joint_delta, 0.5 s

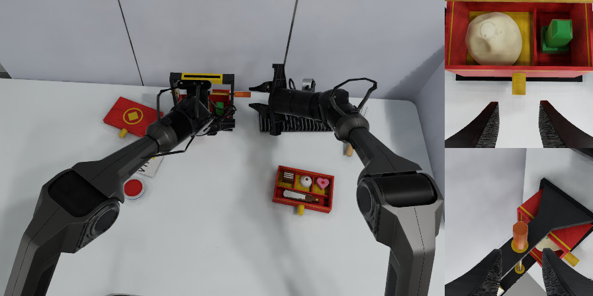R joints 9 132 -100 72 38 26, 564 -91 121, 51 68 -53, -70 -3 -71, 33. L joints -35 137 -115 22 50 -45, 504 38 78, 48 0 -88, 2 -100 1, 32. Camera 11 -37 827, 50 2 -87, 5 -100 0

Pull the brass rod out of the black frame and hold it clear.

R505507487485485536501 L500500500500500500501
